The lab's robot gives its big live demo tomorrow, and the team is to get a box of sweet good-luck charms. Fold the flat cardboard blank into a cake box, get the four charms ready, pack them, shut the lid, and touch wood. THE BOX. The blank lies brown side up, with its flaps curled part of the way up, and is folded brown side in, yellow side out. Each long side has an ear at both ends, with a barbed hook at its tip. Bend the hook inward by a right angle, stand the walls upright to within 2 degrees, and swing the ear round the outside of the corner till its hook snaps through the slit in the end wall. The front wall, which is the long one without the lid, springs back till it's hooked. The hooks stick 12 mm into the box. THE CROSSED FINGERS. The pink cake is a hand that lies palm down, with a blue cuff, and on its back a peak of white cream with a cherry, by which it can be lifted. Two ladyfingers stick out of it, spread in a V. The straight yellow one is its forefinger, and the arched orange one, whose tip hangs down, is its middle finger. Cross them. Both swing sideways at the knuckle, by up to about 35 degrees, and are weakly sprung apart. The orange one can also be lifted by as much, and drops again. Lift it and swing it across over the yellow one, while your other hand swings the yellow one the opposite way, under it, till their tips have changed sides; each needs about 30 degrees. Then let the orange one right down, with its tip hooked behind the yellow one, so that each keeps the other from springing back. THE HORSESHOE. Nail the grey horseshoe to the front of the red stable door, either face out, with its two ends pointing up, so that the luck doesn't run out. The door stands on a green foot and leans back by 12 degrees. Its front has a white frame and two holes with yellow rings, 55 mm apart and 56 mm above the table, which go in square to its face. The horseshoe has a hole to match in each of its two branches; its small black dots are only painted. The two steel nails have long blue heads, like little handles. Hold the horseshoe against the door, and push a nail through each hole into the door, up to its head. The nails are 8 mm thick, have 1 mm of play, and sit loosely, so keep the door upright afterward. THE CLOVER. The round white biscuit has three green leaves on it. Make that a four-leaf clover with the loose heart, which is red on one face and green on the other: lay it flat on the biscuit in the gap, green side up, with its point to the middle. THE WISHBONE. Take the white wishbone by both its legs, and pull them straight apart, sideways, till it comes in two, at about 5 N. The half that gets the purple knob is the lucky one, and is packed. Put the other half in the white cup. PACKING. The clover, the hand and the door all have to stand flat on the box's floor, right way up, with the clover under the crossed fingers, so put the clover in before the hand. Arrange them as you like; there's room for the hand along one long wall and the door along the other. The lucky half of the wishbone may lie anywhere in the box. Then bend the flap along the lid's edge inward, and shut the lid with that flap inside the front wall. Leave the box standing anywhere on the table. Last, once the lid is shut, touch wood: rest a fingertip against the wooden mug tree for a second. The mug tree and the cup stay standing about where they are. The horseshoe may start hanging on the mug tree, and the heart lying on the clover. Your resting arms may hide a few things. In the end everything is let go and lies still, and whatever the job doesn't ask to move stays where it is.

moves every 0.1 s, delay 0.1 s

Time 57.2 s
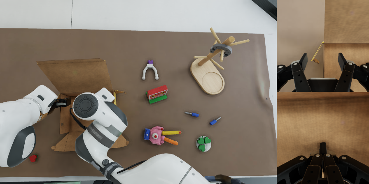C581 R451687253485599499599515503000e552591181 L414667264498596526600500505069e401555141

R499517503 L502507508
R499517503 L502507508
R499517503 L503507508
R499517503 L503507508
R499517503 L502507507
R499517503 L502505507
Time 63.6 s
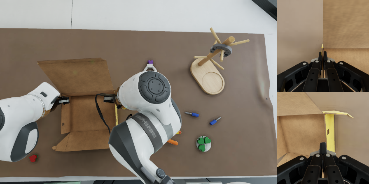C581 R479654262464593501593536498000e576567170 L415669267499597525600500506006e401556145

R518531500500502507500 L498500499
R509530499500501504500 L498500499
R500528498 L498500499
R485519497 L498500499
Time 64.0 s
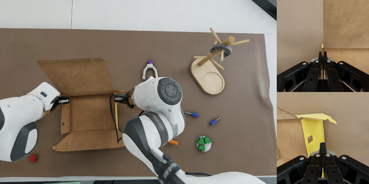C581 R485666262459591501591541496000e577567171 L415669267499597525600500506006e401556145

R474511499 L499500499
R468504501 L500500498
R466500503
R463497505
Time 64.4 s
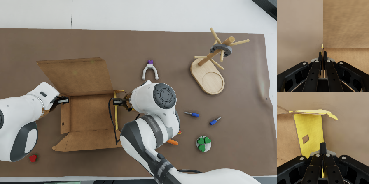C581 R481671260459591501591541497000e576568172 L414669267499597525600500506006e401556145

R462496507
R470497508
R478497510
R482497510 L504500498
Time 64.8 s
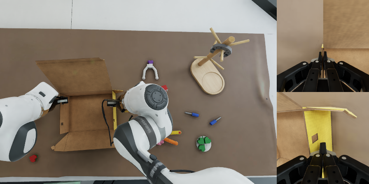C581 R475671259458591501591542498000e574570174 L413669267498597525600500506006e401556145

R484496509 L505500498
R497496510 L505500498
R510496512 L505500498
R523496514 L505500498
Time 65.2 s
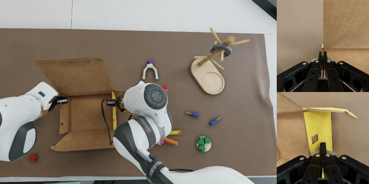C581 R475671259457590501590543497000e574570174 L413669267498597525600500506006e401556145

R534496514 L504500498
R540495510 L504500498
R539493505 L503500498
R528491500 L503500498
